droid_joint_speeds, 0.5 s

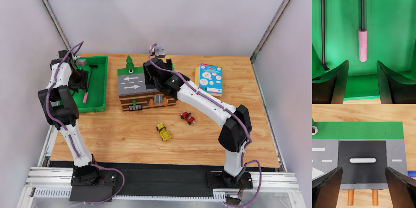R joints 48 110 103 -30 32 21, 411 27 244, 86 14 -50, 17 -99 1, 70. L joints 17 121 103 -54 5 17, 434 431 82, 31 -1 -95, -2 -100 0, 41. Camera -164 19 960, 51 1 -86, 2 -100 0

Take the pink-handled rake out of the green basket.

[0.00, 0.00, -0.01, 0.01, 0.01, 0.00, 0.22, -0.01, 0.15, -0.11, 0.26, 0.00, -0.01, 0.53]
